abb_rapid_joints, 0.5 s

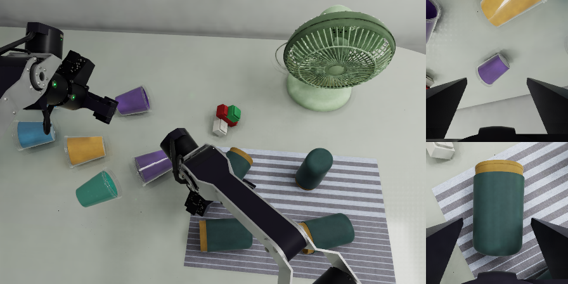R joints 41 141 114 -52 26 -113, 432 -8 51, 41 -21 -89, -47 -88 0, 87. L joints 2 129 117 -52 7 22, 540 291 152, 43 -11 -89, 35 94 5, 87. Camera 146 -9 744, 47 5 -88, 9 -100 0
T_ROB_R: MoveAbsJ [41.2,141.1,114.1,-52.1,25.9,-112.6], vmax, fine, tool0;
T_ROB_R: g_MoveTo 87.2;
T_ROB_L: MoveAbsJ [2.1,128.7,116.6,-52.3,7.4,21.9], vmax, fine, tool0;
T_ROB_L: g_MoveTo 87.3;

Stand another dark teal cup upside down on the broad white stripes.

T_ROB_R: MoveAbsJ [40.6,142.4,113.4,-50.1,25.6,-112.8], vmax, fine, tool0;
T_ROB_R: g_MoveTo 87.5;
T_ROB_L: g_MoveTo 87.6;
